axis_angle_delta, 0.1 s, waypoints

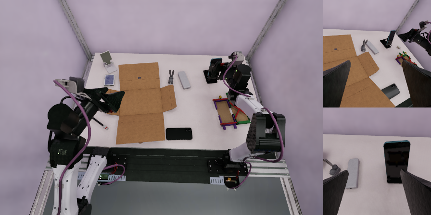R 474 -262 221, 96 25 -13, 23 -96 -14, 87. L 174 216 408, 90 -43 7, -42 -83 37, 87. Camera -187 29 930, 49 1 -87, 3 -100 0

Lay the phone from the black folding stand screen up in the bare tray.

right position: 2.9 -1.8 -3.2; rotation: -0.23 -0.95 0.21 8.5
left position: 0.0 0.0 0.0
